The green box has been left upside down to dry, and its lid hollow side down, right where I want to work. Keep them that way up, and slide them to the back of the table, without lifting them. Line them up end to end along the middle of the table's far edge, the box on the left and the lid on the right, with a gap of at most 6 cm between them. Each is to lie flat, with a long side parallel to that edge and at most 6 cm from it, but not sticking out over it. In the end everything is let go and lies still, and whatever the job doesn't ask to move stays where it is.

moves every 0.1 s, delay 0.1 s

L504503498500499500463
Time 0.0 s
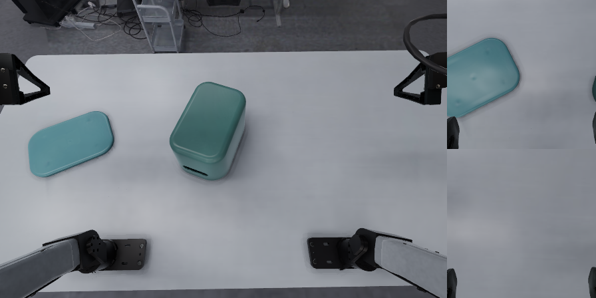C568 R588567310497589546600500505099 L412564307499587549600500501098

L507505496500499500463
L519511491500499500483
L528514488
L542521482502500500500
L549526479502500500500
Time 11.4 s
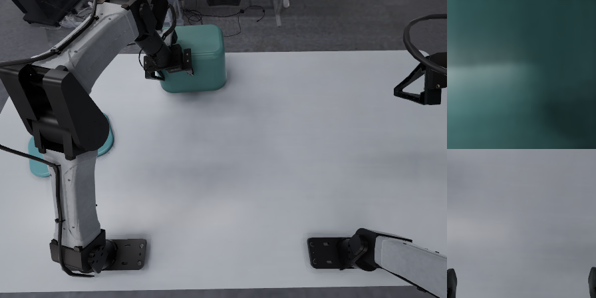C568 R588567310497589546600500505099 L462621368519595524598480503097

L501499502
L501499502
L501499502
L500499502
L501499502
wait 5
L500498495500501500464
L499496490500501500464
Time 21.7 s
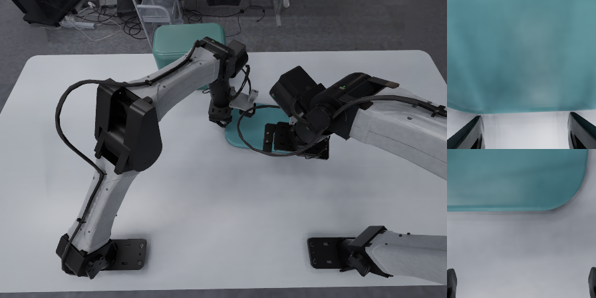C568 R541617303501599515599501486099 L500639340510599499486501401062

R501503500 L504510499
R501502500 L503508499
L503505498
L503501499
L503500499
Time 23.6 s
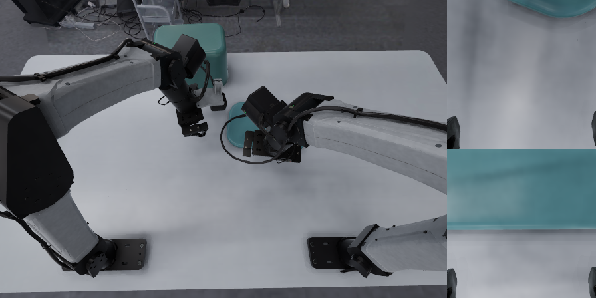C568 R531633306502599516599500487099 L479624327522597510529503404097

R500519508499499502500 L449463472503468486500
R495508516500498503500 L456470477503473488500
R498503516 L468480484503482491500
R500499516499499502500 L476488490502487494500
R502495521501499501500 L485493495502493497500
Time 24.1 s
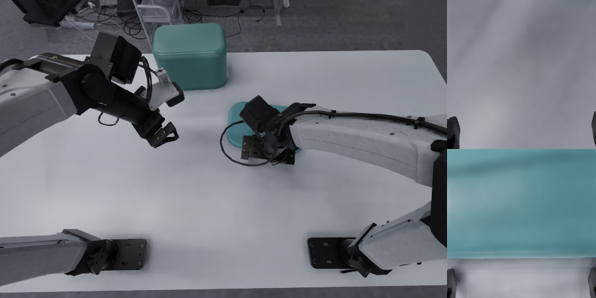C568 R531641307502599515599500487099 L461611317532592523562498421097

R504494525502500499500 L490496497502496499500
R505494532503502499500 L493497498503498500500
R505495540503503499500 L493497498503498501500
R508495548503503499500 L493496499503498501500
R510495553503503498500 L493496500503499500500
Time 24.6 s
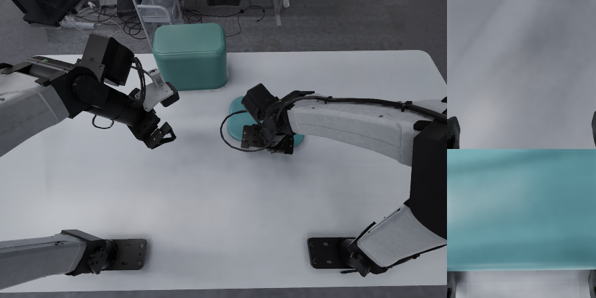C568 R531641317502599516599500484099 L460610316533592523564497423097

R511495553502500499500 L494496500503499501500
R510496552502497501500 L495499500
R513496551502493501500 L497500500
R515497551502491501500 L498501501
R517496550502488500500 L498501501
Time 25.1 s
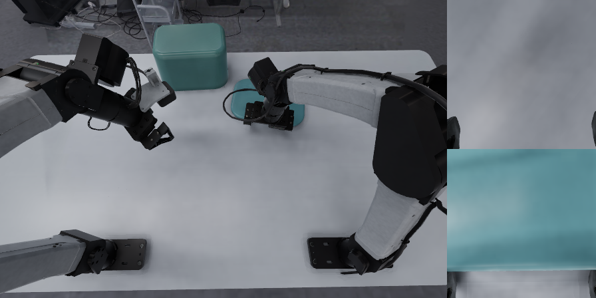C568 R535641339502598519599501484099 L459609316533591526565498424097

R517497550502486500500 L498501501
R517496549502485501500
R517496550503484501500
R515496549503487501500
R512497548502489502500
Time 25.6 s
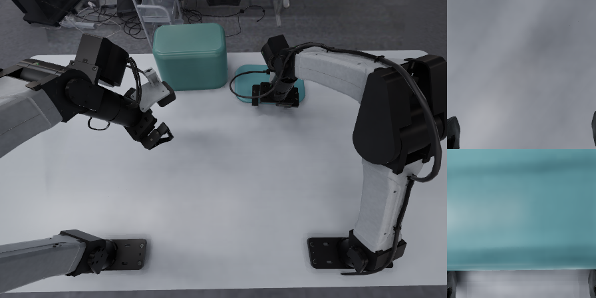C568 R541641356500598522600500497098 L458609316532591526565499424097

R507496539502493502500
R505496530502496502500
R501485511503497501500
R498473499505496499500
R509463486509498499500
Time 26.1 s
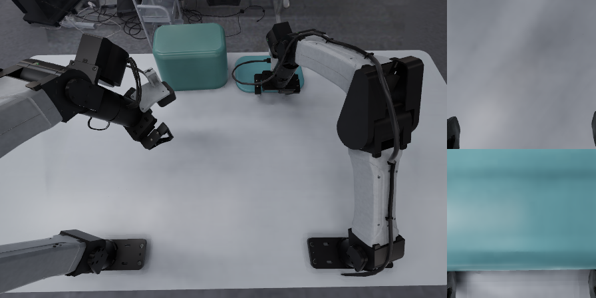C568 R542641367499597523600500502098 L458609316532591526565499424097

R522452477513500498500
R532435472519499499500
R539425472524499500500
R541432473523499500500
R541444476520500500500
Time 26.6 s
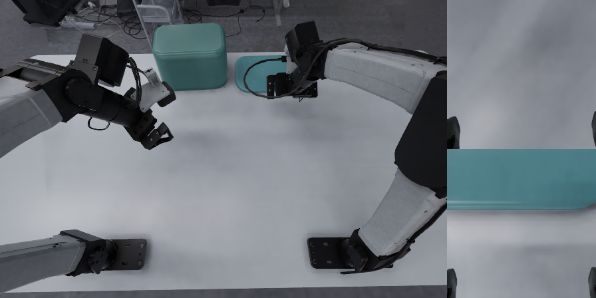C568 R551625356499591542600500503098 L458609316532591526565499424097

R531463481513500499500
R523475485509500499500
R514483494506500500500
R510486498504500500500
R506487501504500500500
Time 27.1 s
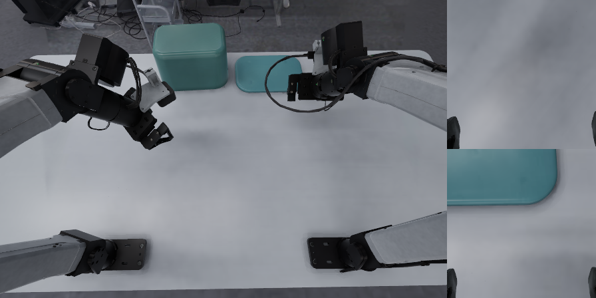C568 R560616349499584554600500501098 L458609316532591526565499424097

R505487501504499500500
R505486501503499500500
R505485501503499500500
R504487501503500500500
R502491501
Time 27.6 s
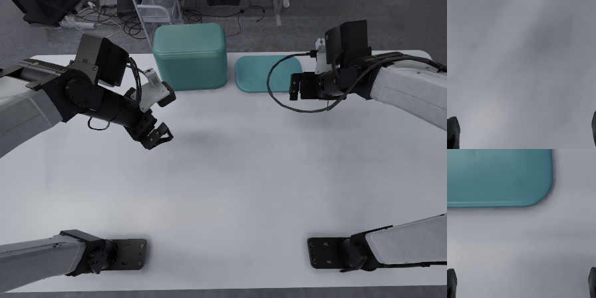C568 R561614349499583556600500501098 L458609316532591526565499424097

R500496501
hold
hold
R500498502
R499498502
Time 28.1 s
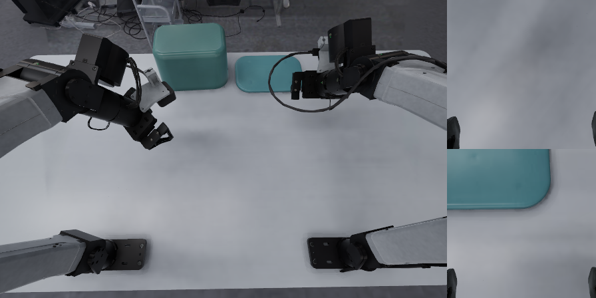C568 R562613349499582557600500502098 L458609316532591526565499424097

R499498502
R499498502
R499498502
R499498501
hold
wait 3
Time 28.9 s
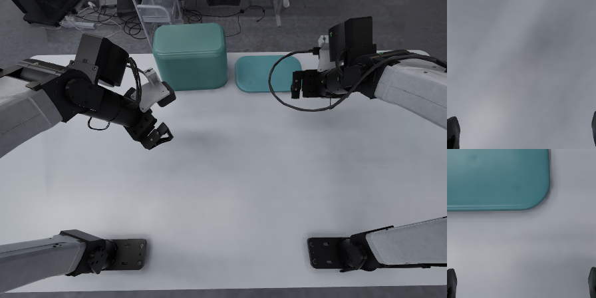C568 R562612350499582557600500502098 L458609316532591526565499424097

hold
hold
hold
hold
hold
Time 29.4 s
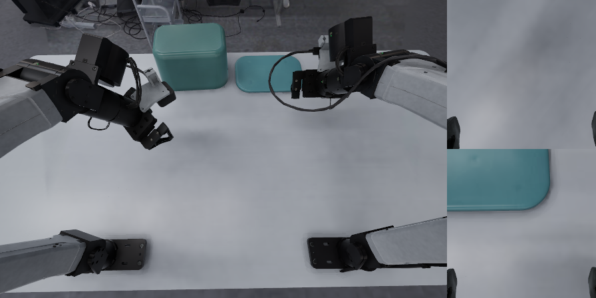C568 R562612350499582557600500502098 L458609316532591526565499424097

hold
hold
hold
hold
hold
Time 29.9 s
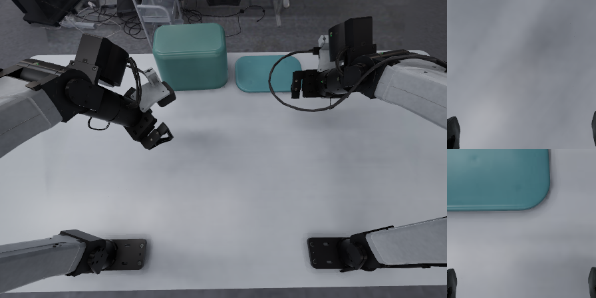C568 R562612350499582557600500502098 L458609316532591526565499424097

done
